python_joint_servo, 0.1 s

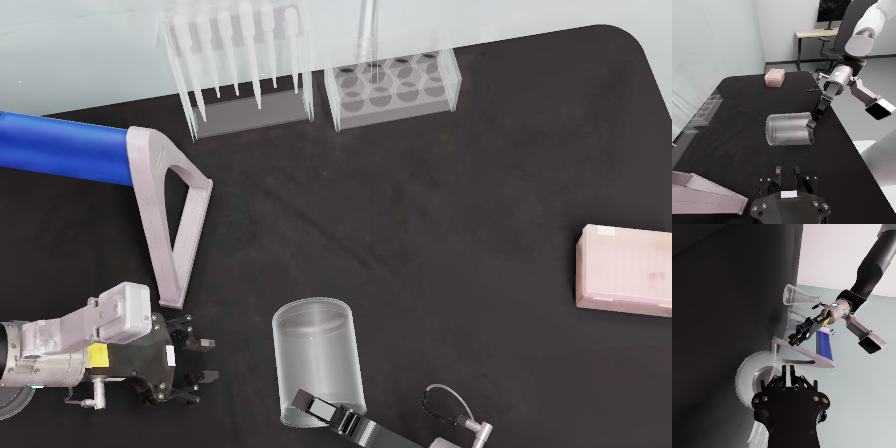R joints 13 48 -58 -106 -63 1 -6, 391 -7 95, 61 77 -21, 0 26 96, 7. L joints -47 45 59 -76 -27 7 -63, 453 96 90, 3 -79 -62, -100 -1 -4, 26. Camera 178 -4 1002, 41 -6 -91, -15 -99 0
right.servo_j([0.231, 0.845, -1.007, -1.857, -1.091, 0.020, -0.103])
right.gripper.move(0.007)
left.servo_j([-0.826, 0.780, 1.022, -1.321, -0.472, 0.120, -1.094])
left.gripper.move(0.026)

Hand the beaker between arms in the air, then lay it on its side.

right.servo_j([0.225, 0.838, -1.013, -1.843, -1.099, 0.023, -0.114])
right.gripper.move(0.000)
left.servo_j([-0.845, 0.788, 1.055, -1.321, -0.496, 0.110, -1.079])
left.gripper.move(0.027)
